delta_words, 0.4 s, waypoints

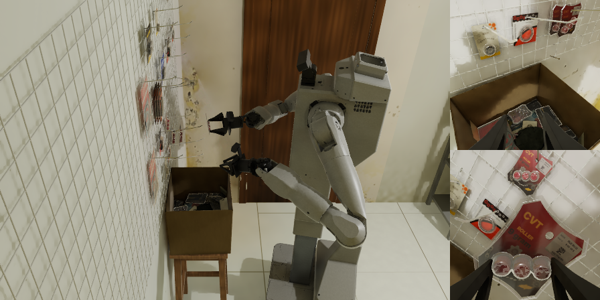R -68 1049 1746, -98 3 -19, -17 -60 78, 54. L -6 1108 1505, -84 28 47, 49 1 87, 32. Base. Camera 2355, 0 56 83, 100 0 0

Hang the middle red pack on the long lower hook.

R right 13 down 25 away 31 tipaway 2 ccw 3 tipright 2 close 6 L right 0 tipaway 0 close 1 B500500500
